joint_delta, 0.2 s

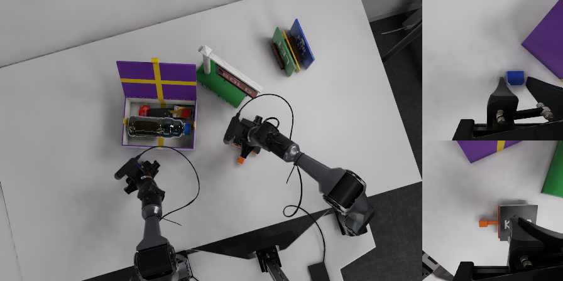R joints 35 111 -84 5 54 -18, 344 -34 76, 13 16 -98, 78 -63 0, 9. L joints -2 98 -39 57 16 -82, 342 340 14, 44 22 -87, 45 -89 0, 47. Camera 223 105 1470, 10 -2 -99, -27 -96 -1

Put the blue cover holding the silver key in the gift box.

R500500500500500500491 L502506497524495476493
